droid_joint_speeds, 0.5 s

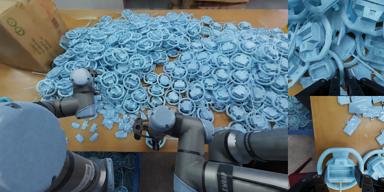R joints -13 -72 -146 -53 90 -9, 194 -65 58, 1 0 -100, 100 -7 1, 58. L joints -79 -96 -140 -15 103 14, 446 314 40, 26 27 -93, 0 -96 -28, 12. Camera 60 -13 762, 46 0 -89, 0 -100 0

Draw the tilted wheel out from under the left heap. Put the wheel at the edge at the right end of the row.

[0.00, 0.06, -0.03, -0.03, 0.00, 0.84, 0.79, -0.03, 0.11, -0.13, 0.01, 0.01, -0.03, 1.00]
